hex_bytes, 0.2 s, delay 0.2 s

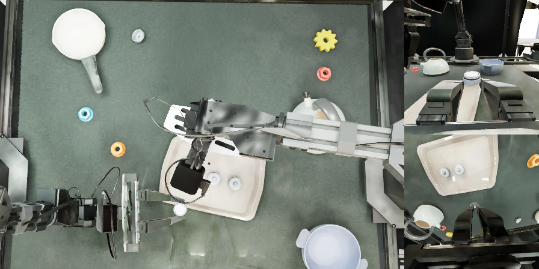R 37 747 86, 4 100 0, -93 4 37, 3. L -24 761 -62, 100 -8 0, 0 0 -100, 24. Camera 856, 3 99 11, 100 -3 0

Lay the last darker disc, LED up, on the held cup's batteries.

9028057977F080075EFFF800800800800800800B36
